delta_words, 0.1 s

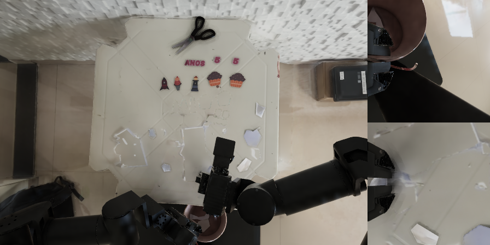R 41 881 -112, 0 100 1, 97 1 -23, 12. L -17 931 -312, 47 72 -51, -56 -20 -80, 10. Camera 895, -5 100 7, 100 5 0

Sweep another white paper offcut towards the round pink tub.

R left 4 near 19 tipaway 0 L right 0 tipaway 0 close 10
